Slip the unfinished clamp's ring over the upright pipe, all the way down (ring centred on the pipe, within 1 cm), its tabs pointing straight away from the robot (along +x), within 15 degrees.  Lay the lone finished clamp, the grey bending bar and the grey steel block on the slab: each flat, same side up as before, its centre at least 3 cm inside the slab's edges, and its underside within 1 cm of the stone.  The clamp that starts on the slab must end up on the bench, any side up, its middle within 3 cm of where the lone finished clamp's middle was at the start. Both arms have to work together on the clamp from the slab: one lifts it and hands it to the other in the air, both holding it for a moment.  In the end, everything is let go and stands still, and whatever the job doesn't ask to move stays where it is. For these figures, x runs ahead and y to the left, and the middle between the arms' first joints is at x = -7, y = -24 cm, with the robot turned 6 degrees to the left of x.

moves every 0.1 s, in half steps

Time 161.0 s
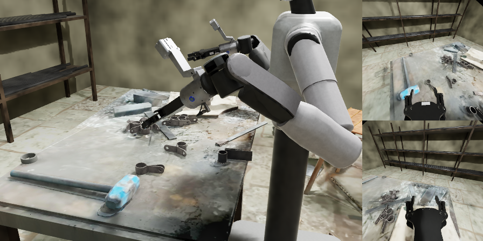C521 R507578657403523504504499600070e619609610 L479584472439560551564500577071e589586438

L494508515498506499488
L487514527497512498488
L474526557496526495480
L464538578494536494486e439442453
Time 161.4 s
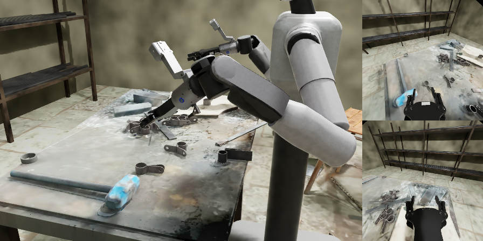C521 R507578657403523504504499600070e619609610 L475588480447562558573500568051e583582436

L457546589491542492481e421424449
L458554587486542492487
L464548578485542494485
L468544567485540494491
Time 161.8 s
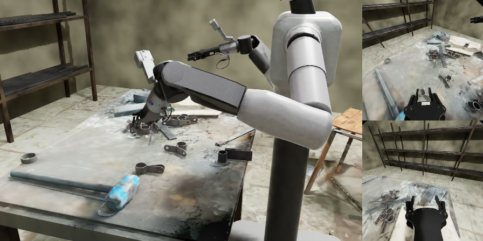C521 R507578657403523504504499600070e619609610 L468598498469569565590500543031e565568429

L479542543481538493489
L489540526476538493493e417456514
L504538500470540496490e434466517
L517540480463542497493
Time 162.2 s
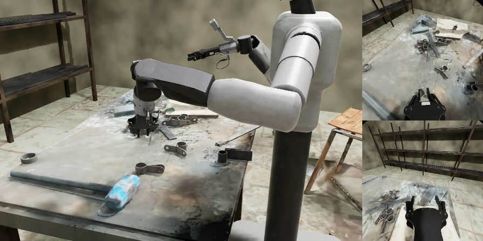C521 R507578657403523504504499600070e619609610 L469609501491583556599501514019e550559431

L528542463460542497490
L535542460459542499493
L536542449457540503494
L536538449458538505500
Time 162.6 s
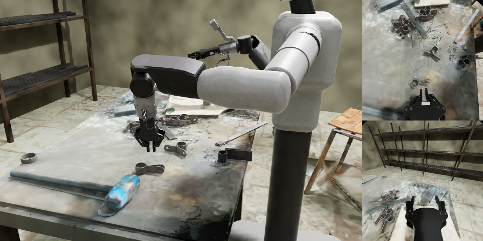C521 R507578657403523504504499600070e619609610 L476618492504595530599501484009e545550432

L526526464470528503500
L517516480482520503500
L506506490492510502500
L504500498
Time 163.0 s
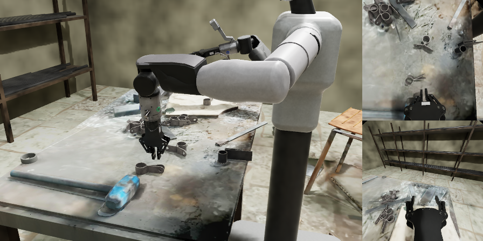C521 R507578657403523504504499600070e619609610 L479622489505598518596500472007e544546431

hold
hold
hold
hold
L501512498
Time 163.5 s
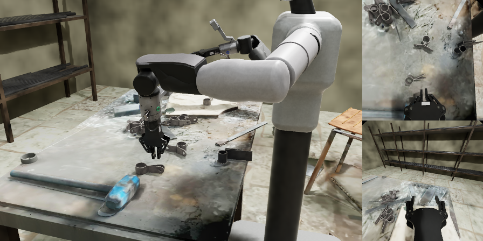C521 R507578657403523504504499600070e619609610 L479621489505598518596500472007e543546431

L500524500
L502550501
L502568504
L507564508
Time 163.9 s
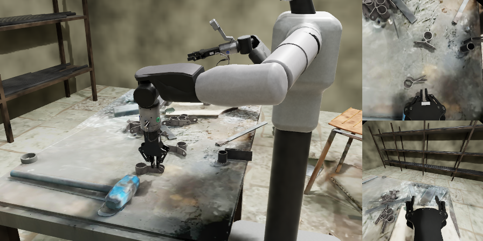C521 R507578657403523504504499600070e619609610 L479631489505598518596501473007e542547432

L506552513
L507530523
L510516531e485498510
L507506539e482494510
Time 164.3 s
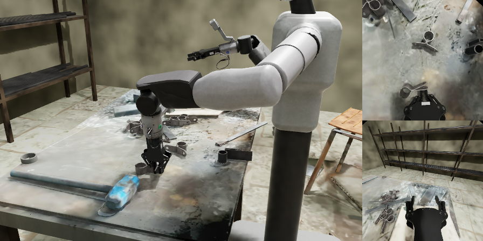C521 R507578657403523504504499600070e619609610 L480636493505598518596500473007e540549434

L505500540
L501498542
L498500543
L492500542
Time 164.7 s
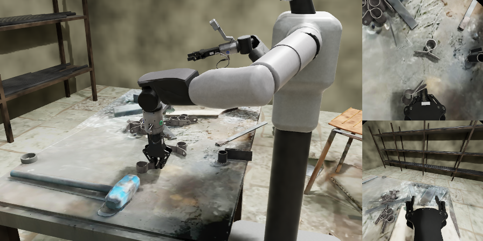C521 R507578657403523504504499600070e619609610 L480636501505598518596500473007e537550437

L489500538
L491498527
L493498519
L495500509e490488506
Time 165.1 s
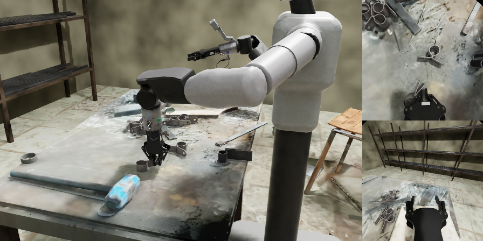C521 R507578657403523504504499600070e619609610 L479636506506598518596500473007e534551440

L498500503e494488503
hold
hold
hold
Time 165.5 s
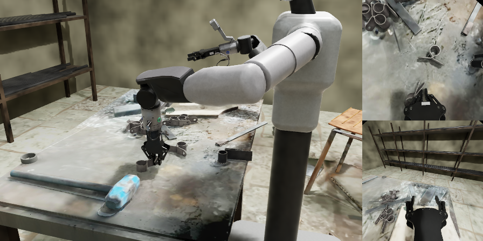C521 R507578657403523504504499600070e619609610 L479636506505598518596500473007e533549440

L500486500499500502513
L501472498499500502513
L498458496496512502514
L491450495493524505507
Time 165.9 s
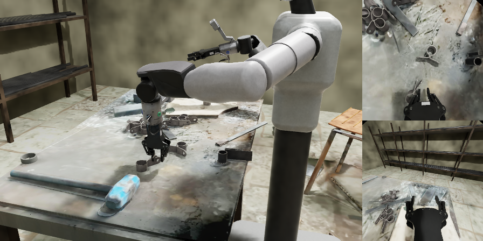C521 R507578657403523504504499600070e619609610 L479632505506599516595499469022e534548439

L485462498488542509509
L482480499481558512506
L481492501480564514508e471472525
L478494501482564515506e476468521
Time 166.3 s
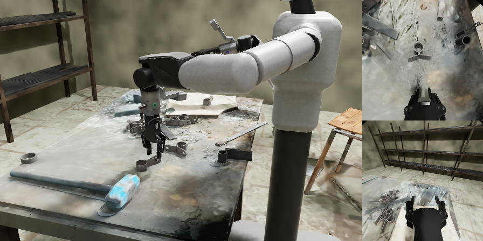C521 R507578657403523504504499600070e619609610 L476627504500600501573501432033e529544443

L476492498483564518509
L478494501486564520506
L481496501490564522509
L482496499491564523506
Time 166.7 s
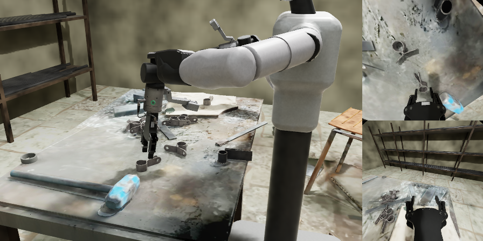C521 R507578657403523504504499600070e619609610 L470626504483598495533501406043e529541443

L483496497494564522509
L485496498496564523506e524488475
L483496497499564522508e533492468
L484496495501564522506
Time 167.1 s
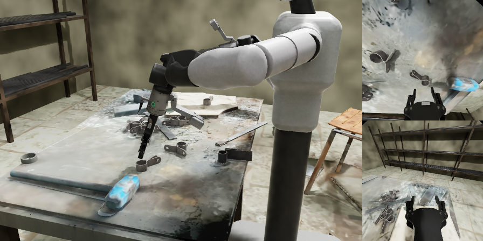C521 R507578657403523504504499600070e619609610 L466624504466594506484501401053e534539438

L484496495506562522507
L490500494507562520505
L495500493502558508500
L500502493497558498500
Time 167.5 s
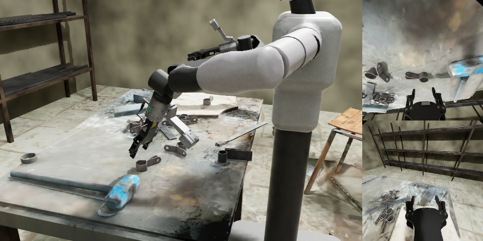C521 R507578657403523504504499600070e619609610 L464624504464589526441500419059e539539434

L496496495485556486500
L499496497475554476500
L497490505471554478500
L498490503467552481500
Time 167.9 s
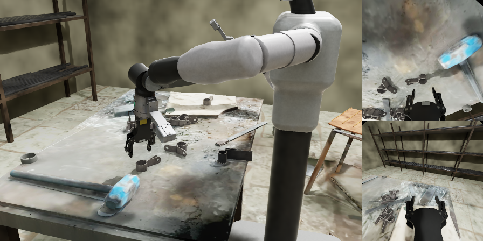C521 R507578657403523504504499600070e619609610 L465624503488597519414500449059e529534443

L501490503462554485495
L498490503460556488495
L499490502461554491500
L499492502462552494500
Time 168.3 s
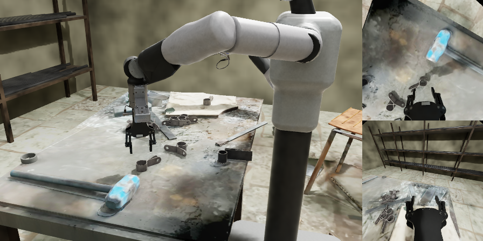C521 R507578657403523504504499600070e619609610 L466622503500600494401499486055e519524459

L499494502471538497500e476450576
L499496502480524498500e486458559
L496494495488512500500
hold
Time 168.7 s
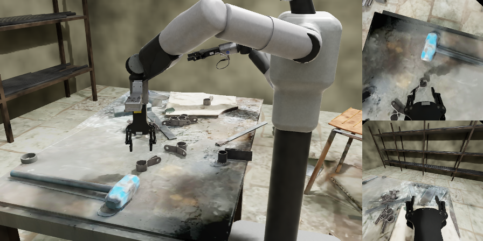C521 R507578657403523504504499600070e619609610 L466621503500598483400500501055e516518469

hold
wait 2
L500512500
L499522497502498501500
L501546494503494499500
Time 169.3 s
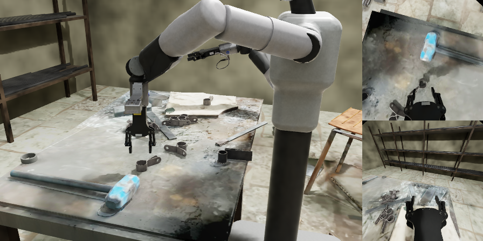C521 R507578657403523504504499600070e619609610 L466624503499599483400499501055e516520469

L502560492504492498500
L505560491504494498500
L504552493503496499500
L503536495
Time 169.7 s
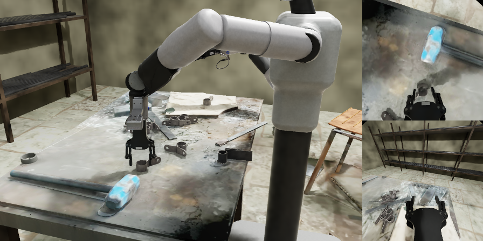C521 R507578657403523504504499600070e619609610 L466634501500599484400499498055e514526469

L504522498
L502510501501498498460
L502506501500498500460
L502502501500500500460
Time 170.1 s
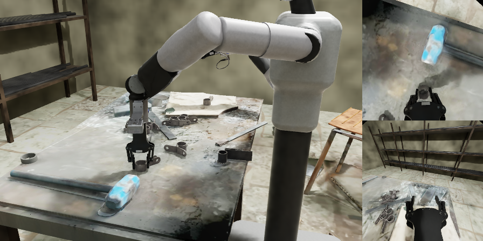C521 R507578657403523504504499600070e619609610 L466636501500599484400500497037e514527469

L503502502500500500463
L503502502501500498463
L502502501501500498463
L502492501
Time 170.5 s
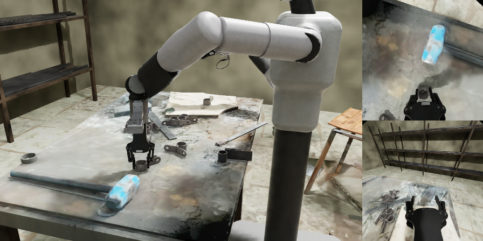C521 R507578657403523504504499600070e619609610 L466636501500599485400500497037e514527469

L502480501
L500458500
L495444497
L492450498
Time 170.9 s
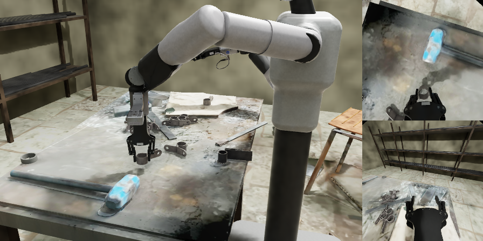C521 R507578657403523504504499600070e619609610 L467629501501599485400501497036e515523468

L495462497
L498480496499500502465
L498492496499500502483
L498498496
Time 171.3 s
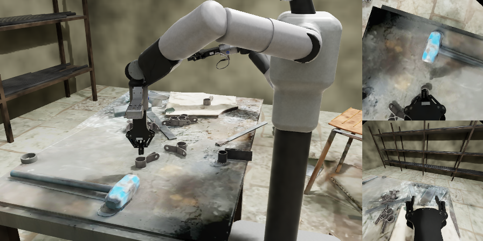C521 R507578657403523504504499600070e619609610 L466625501501599485400500498000e516521468

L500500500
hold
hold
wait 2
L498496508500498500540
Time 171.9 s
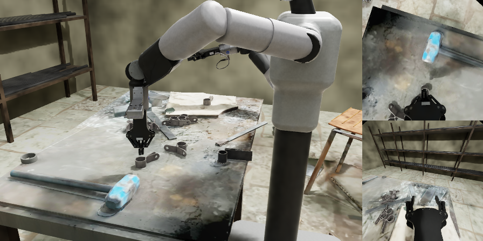C521 R507578657403523504504499600070e619609610 L466625502500599484400500497004e516521468

L496494514500494500540
L493492528500490500540
L492492537498486499525
L492492533498490499512
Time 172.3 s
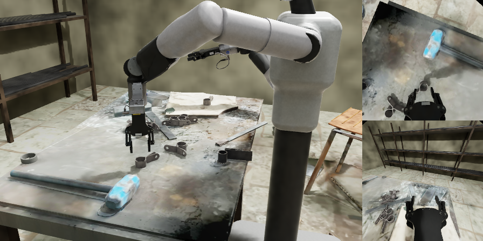C521 R507578657403523504504499600070e619609610 L465624507502599484401500490051e514521472

L495494525500492500505
L498498511
L500500504
Le499494509
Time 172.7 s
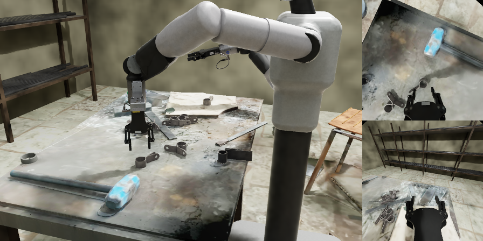C521 R507578657403523504504499600070e619609610 L465623509502599484401500486054e514521474

hold
L497498498
hold
hold
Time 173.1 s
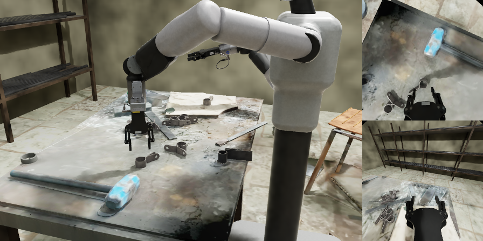C521 R507578657403523504504499600070e619609610 L465623509502599484401500487054e514521475

hold
hold
hold
hold
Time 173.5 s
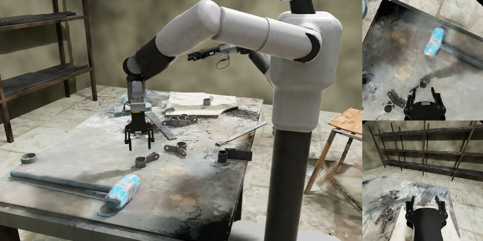C521 R507578657403523504504499600070e619609610 L465623509502599484401500487054e514521475

L498510499500504500500
L499520497501506498500
L501540494501508498500
L502554489503508499500
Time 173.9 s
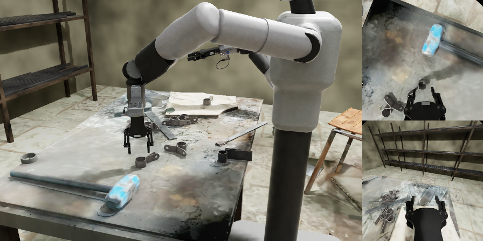C521 R507578657403523504504499600070e619609610 L464626509501599485400500491054e513522475

L506554490501506498500
L505548491501504498500
L502532497
L504520498
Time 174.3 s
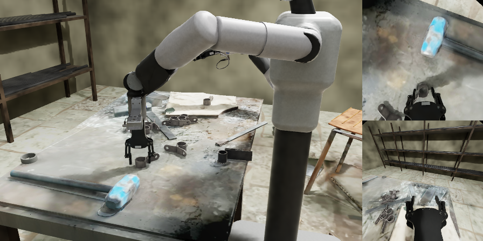C521 R507578657403523504504499600070e619609610 L464635507501599486400501494054e512527475

L501510498500500500460
L503506499500500500460
L502502501500500500460
L503502499500500500463
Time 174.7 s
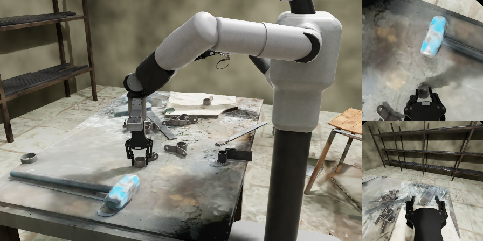C521 R507578657403523504504499600070e619609610 L464636507501599486400500494037e512528475

L503502499500500500463
L503502499500500500463
hold
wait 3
L501486498
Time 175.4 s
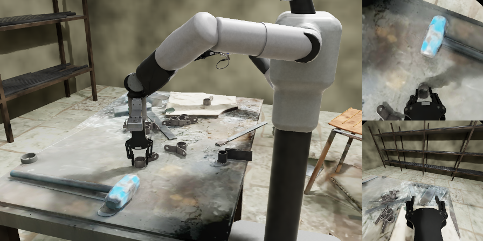C521 R507578657403523504504499600070e619609610 L464636508501599486400500494037e512528474

L501470498
L504448498503492502490
L509434496509484505490
L528450496519470507490
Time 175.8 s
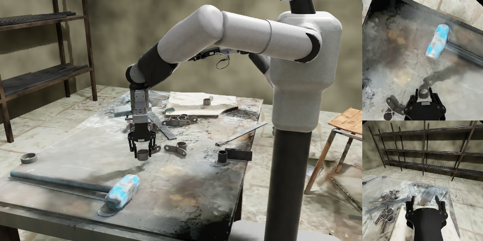C521 R507578657403523504504499600070e619609610 L468628507501600490401500486037e516524467

L542470495527460509490
L556486491530454508490
L560488493532452509490
L561494491530452513490
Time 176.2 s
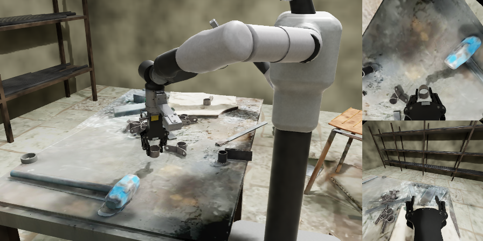C521 R507578657403523504504499600070e619609610 L478625505493599510412498453037e529530445

L560494489526452515490
L562496490522454513490e594528423
L562496490521454512490e592516438
L560496496508452502490
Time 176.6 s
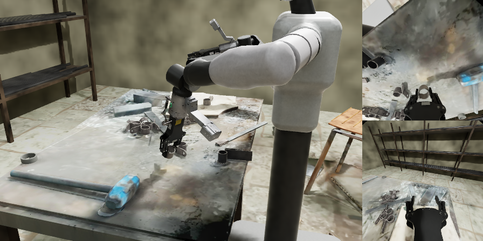C521 R507578657403523504504499600070e619609610 L490624503480596519434500425037e545536430

L559496502498452492490
L554496511489456480490
L551498511484456472490
L544494516485458470490
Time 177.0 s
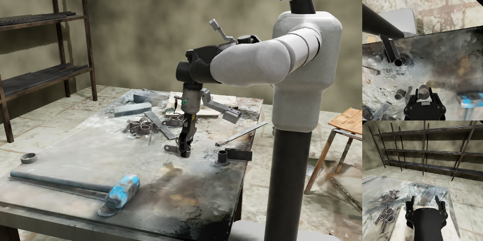C521 R507578657403523504504499600070e619609610 L503624504493600505464502407037e542536432

L545496515488456470490
L543496514491454467490
L545496515494456466490
L543496514496456467490
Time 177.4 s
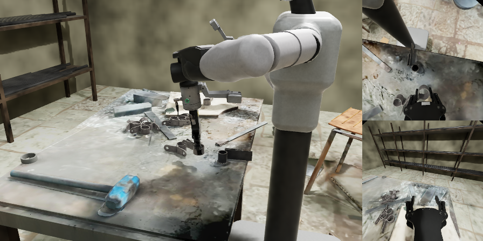C521 R507578657403523504504499600070e619609610 L514624508518598502496502400037e536534437

L546498513499454467490
L545500510501456466490
L545500510503456467490e507492495
L531500506502466476490e507486495
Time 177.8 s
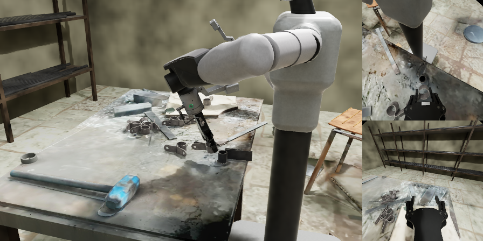C521 R507578657403523504504499600070e619609610 L525624510539591512527501404037e536534437

L515498502501478487490
L503498502501490494490
hold
hold
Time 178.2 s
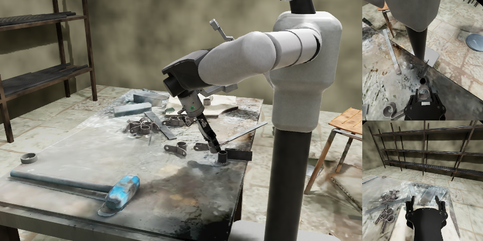C521 R507578657403523504504499600070e619609610 L526624511542589515534500406037e536533436

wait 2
L505500503
L511502504
L519504507
L524506507
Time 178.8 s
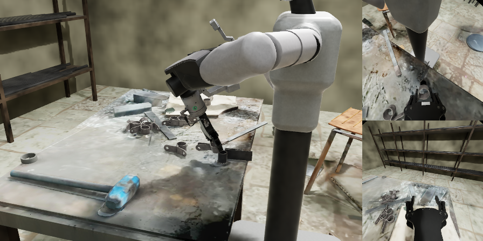C521 R507578657403523504504499600070e619609610 L528624512542589515534500406037e537533436

L522508506
L517510503e498490503
L509510501e495490504
L501508498
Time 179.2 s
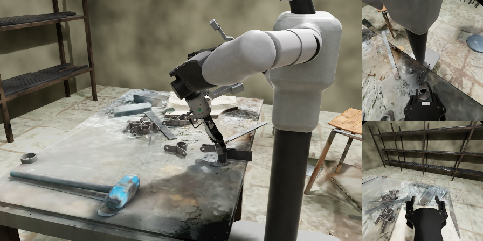C521 R507578657403523504504499600070e619609610 L532626513543589516534500406037e536532436

L500506500
L502506501
L506504501498500503490
L511502502
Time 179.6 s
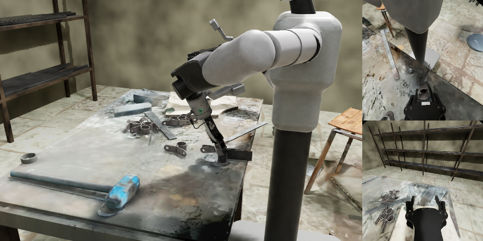C521 R507578657403523504504499600070e619609610 L533627513542590515534500406037e536532436

L510502503496500511490
L503504502492500521490
L504504500492500521490
L503504502494500518490
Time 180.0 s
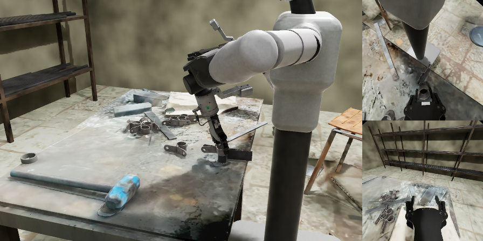C521 R507578657403523504504499600070e619609610 L533628513530595511534500406037e538532435

L500506500494500518490
L500506500494500518490
L500502500496500511490
hold
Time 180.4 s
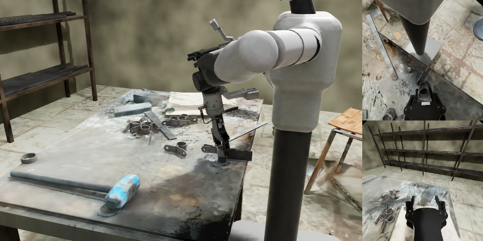C521 R507578657403523504504499600070e619609610 L533629513521597508534500406037e538532435

hold
hold
L498504499500500504490
L498508499499500506490
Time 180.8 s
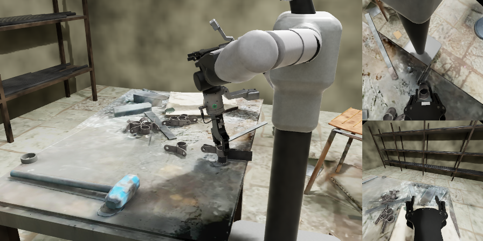C521 R507578657403523504504499600070e619609610 L533629513519598507534501406037e538532435

L501518498498500508490
L501526498495500509490
L501528498497500505490
L501528498e493518505
